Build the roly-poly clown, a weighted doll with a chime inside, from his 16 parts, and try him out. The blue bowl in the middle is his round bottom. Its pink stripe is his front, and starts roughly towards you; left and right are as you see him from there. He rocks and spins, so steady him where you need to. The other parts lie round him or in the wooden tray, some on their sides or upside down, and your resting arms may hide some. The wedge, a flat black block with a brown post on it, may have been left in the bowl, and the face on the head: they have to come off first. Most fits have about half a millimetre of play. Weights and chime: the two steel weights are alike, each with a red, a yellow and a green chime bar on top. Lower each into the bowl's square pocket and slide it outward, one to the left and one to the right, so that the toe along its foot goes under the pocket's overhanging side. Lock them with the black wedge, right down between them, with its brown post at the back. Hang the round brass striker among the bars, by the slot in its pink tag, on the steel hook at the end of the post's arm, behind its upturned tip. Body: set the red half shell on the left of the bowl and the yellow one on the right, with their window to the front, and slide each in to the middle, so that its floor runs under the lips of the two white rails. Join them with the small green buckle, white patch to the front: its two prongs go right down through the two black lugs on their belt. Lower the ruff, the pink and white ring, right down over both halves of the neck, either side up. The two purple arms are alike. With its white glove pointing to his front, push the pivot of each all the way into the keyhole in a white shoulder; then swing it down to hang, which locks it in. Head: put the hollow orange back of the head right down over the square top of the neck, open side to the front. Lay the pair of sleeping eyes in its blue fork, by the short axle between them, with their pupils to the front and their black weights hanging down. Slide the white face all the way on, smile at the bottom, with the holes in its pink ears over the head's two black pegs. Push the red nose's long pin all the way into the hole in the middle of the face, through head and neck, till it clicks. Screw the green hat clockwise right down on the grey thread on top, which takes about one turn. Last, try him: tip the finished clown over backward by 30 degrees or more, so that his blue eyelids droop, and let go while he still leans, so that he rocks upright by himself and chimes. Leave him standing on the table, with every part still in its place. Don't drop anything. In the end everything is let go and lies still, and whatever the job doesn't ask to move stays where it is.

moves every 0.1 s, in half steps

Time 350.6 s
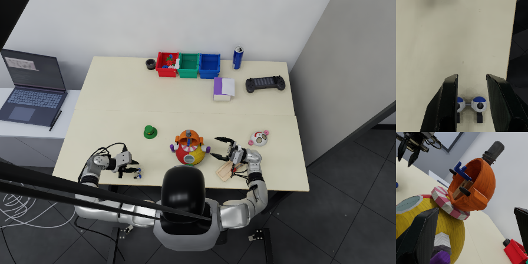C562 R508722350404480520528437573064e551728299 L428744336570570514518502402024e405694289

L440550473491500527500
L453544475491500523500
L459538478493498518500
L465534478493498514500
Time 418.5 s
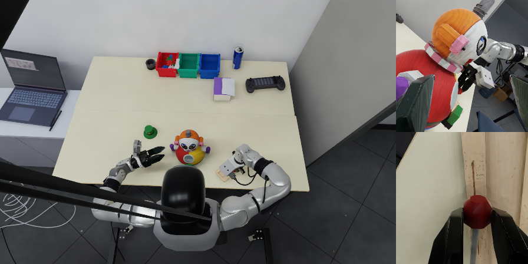C562 R536759337492599493443501582021e563696304 L460725346593481531513438423065e409716290

R494462504
R494480502
R494490504
R496490506
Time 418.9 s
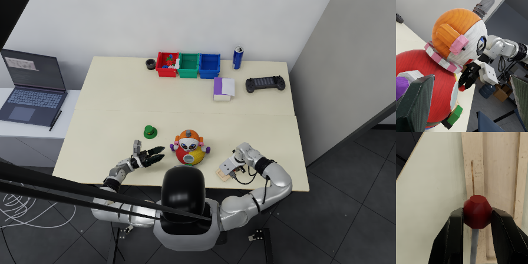C562 R535757337492599493443501582021e564695304 L460725346593481531513438423065e409716290

R496492506
R494492506
R496494504
R498496502
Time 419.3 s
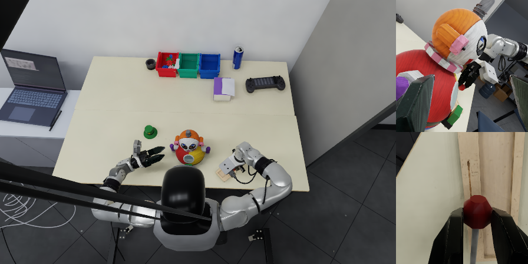C562 R535756338491599494443500582021e563695304 L460725346593481531513438423065e409716290

hold
hold
hold
R492488492504490508490 L499500488508490504470
R481478485509480516490 L497500476516482507470
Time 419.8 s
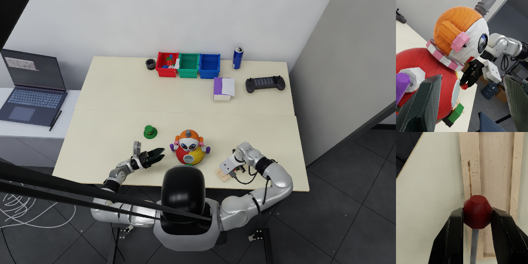C562 R534754337489599495441498581021e564694303 L459726345592482534517438423045e409715287

R467470480513470523490 L496494464529476510482
R457470474513466527490 L498486464537472512500
R453470475514466531490 L500484462539472514500
R449472475512466533490 L500482462541472514500
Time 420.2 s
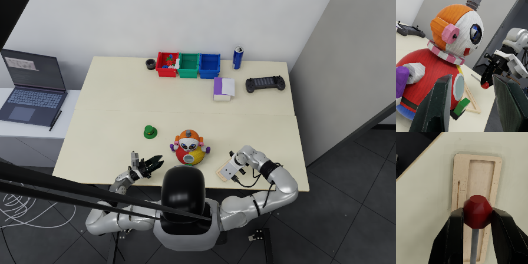C562 R528748334474597501429480568021e566691298 L458726338586482547535454418034e408714276

R447472475512468535490 L500484460539472514500
R447472475512470537490 L500486458539470514500
R447472477514472537490 L500488458539472514500
R447474477514472537490 L500488456539472514500
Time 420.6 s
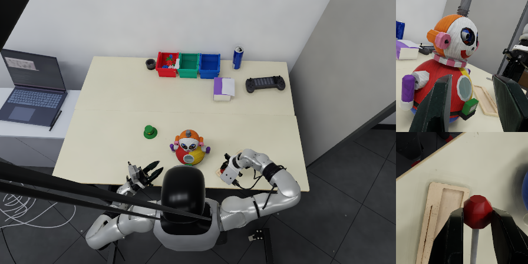C562 R519743331453588503426459553021e567689295 L457725331578477559553474419034e410715265

R447474479514474537490 L502492454537472514500
R451474479514476537490 L503492452535472514500
R449472479514478539490 L504494456531476514500
R451472479514480539490 L504496458529480512500
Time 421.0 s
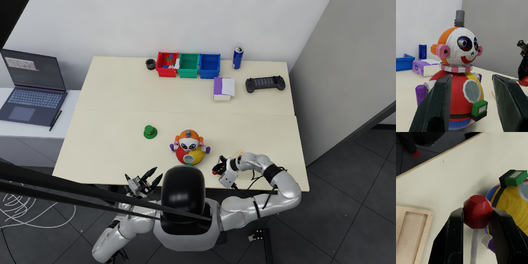C562 R510738328433574503432437538021e567690294 L456723325569470566568495427034e416718256

R449472479514482539490 L504498472517488509500
R447472479514482541490 L505502484506496504500
R447472479516484541490 L508502492
R449472481516486541490 L506502494
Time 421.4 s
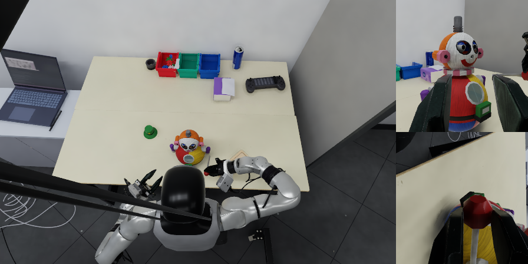C562 R500732325416555503448419525021e567692294 L456723323567468567571501430034e418719253

R449472481516488541490 L506504494
R449472483516490543490 L506504494
R451474485518494543490e500544500 L506504496
R453474489518496541490e498548500 L504502496
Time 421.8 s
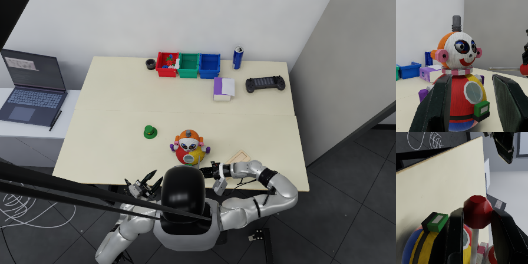C562 R491727322405531503470406515021e567698295 L456723322567468567571501429034e418719253

R468480494515498527490
R472482498515500523490
R472490494511502521490
R470492494509502524490
